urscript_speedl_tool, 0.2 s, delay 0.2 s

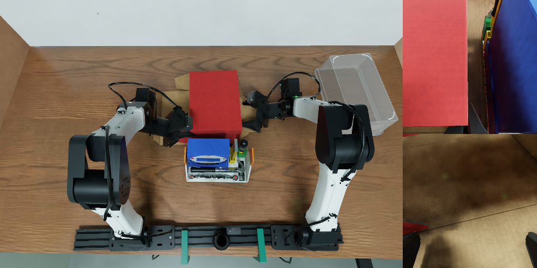R 148 803 401, -85 50 15, 20 6 98, 92. L -45 726 289, 84 54 -1, 2 -4 -100, 2. Camera 820, -2 93 37, 100 2 0

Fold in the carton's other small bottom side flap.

speedl(in_tool([0.024, 0.002, 0.057, 0.16, 0.22, -0.11]), a=5) # right
rq_move(2) # right
speedl(in_tool([0.011, 0.002, 0.002, -0.01, 0.05, 0.03]), a=5) # left
rq_move(255) # left
